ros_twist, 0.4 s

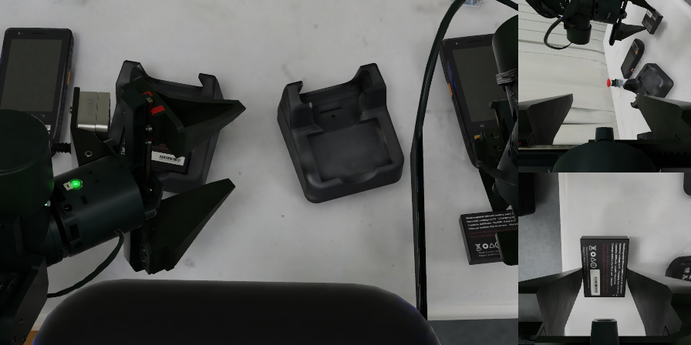R 399 -206 50, 1 0 -100, 99 13 1, 46. L 387 40 197, 55 -80 -22, -24 11 -97, 83. Camera -9 4 849, 50 1 -87, 2 -100 0

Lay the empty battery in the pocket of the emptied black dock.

right_twist: {linear: {x: 0.080, y: 0.144, z: 0.085}, angular: {x: 0.17, y: -0.35, z: 0.20}}
right_gripper: {position: 0.001}
left_twist: {linear: {x: 0.000, y: 0.000, z: 0.000}, angular: {x: 0.00, y: 0.00, z: 0.00}}
left_gripper: {position: 0.084}
